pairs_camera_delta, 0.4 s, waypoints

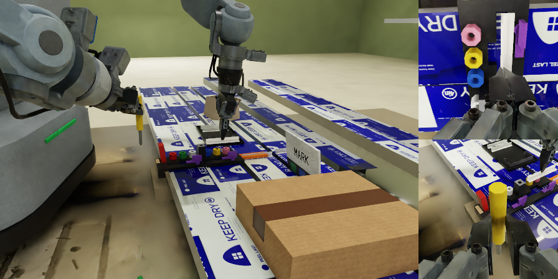R -146 -56 657, 22 18 96, 97 9 -24, 13. L 37 -7 892, -9 95 31, 25 32 -91, 0. Camera 448, 0 -94 -34

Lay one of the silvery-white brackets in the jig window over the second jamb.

R: position x=+0 y=+0 z=+0 rotation rx=+0.0 ry=+0.0 rz=-0.1 grip=-13 | L: position x=-4 y=+18 z=+2 rotation rx=-0.1 ry=-0.3 rz=-0.1 grip=-1
